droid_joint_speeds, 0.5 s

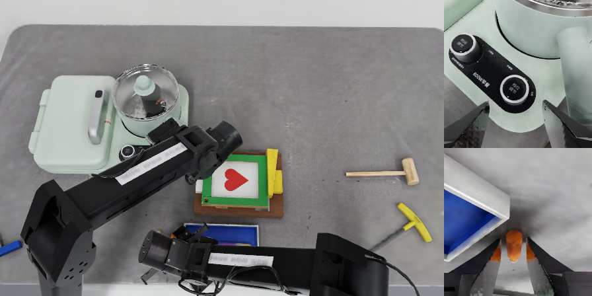R joints 74 112 69 -19 16 -150, 167 116 14, 38 32 -87, -65 76 0, 22. L joints -45 112 90 -64 -40 -86, 350 114 106, 48 43 -77, 67 -75 0, 46. Camera 8 12 849, 44 -2 -90, 1 -100 3

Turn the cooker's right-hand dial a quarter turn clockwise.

[-0.01, -0.05, 0.01, -0.06, -0.02, 0.04, 1.00, 0.03, 0.00, -0.04, 0.07, 0.00, 0.04, 0.47]
